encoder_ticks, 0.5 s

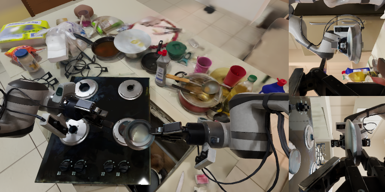R joints -1 -1 8 -158 97 93 -68, 333 -25 252, 0 100 0, 0 0 100, 20. L joints 9 11 0 -139 -68 77 62, 363 122 268, -29 -96 1, 0 -1 -100, 88. Camera 150 0 764, 54 2 -84, 4 -100 0
2036,2036,2139,246,3153,3107,1280,20,2153,2174,2043,471,1273,2927,2756,88

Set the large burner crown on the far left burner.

2036,2036,2139,246,3153,3107,1280,0,2140,2183,2018,445,1246,2961,2782,50
